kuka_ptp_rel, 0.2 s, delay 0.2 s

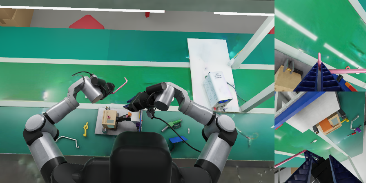R joints -66 -47 50 -104 -83 60 98, 394 44 242, 9 59 -80, -84 48 26, 37. L joints -59 53 -48 -91 63 67 4, 503 147 158, 40 -20 -90, 53 -75 40, 8. Camera 30 -11 1227, 41 0 -91, 3 -100 1

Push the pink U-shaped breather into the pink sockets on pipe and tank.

R: PTP_REL {A1 2.71, A2 -2.36, A3 -1.88, A4 -1.38, A5 -0.21, A6 -2.69, A7 0.91}
R: GRIP(36.2)
L: PTP_REL {A1 0.05, A2 -0.81, A3 1.07, A4 -1.16, A5 0.04, A6 0.74, A7 -4.85}
L: GRIP(0.0)
